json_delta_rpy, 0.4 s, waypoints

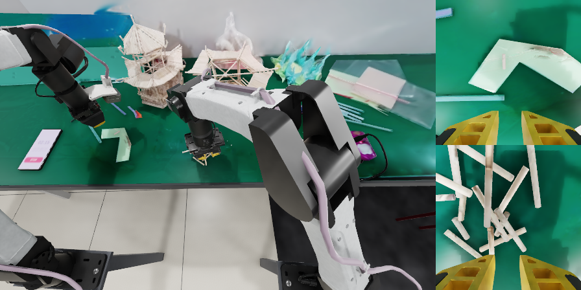R 314 -19 31, -2 -5 -100, 30 -95 4, 18. L 387 325 99, 0 1 -100, -72 -69 -1, 17. Camera 60 -78 528, 50 5 -86, 5 -100 -3

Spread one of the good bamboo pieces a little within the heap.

{"right": {"position": {"x": -6.5, "y": 9.7, "z": 10.0}, "rotation": {"roll": 2.9, "pitch": -1.6, "yaw": -3.7}, "grip": 0.18}, "left": {"position": {"x": 0.3, "y": -0.1, "z": -0.5}, "rotation": {"roll": 0.0, "pitch": 0.0, "yaw": 0.1}, "grip": 0.19}}
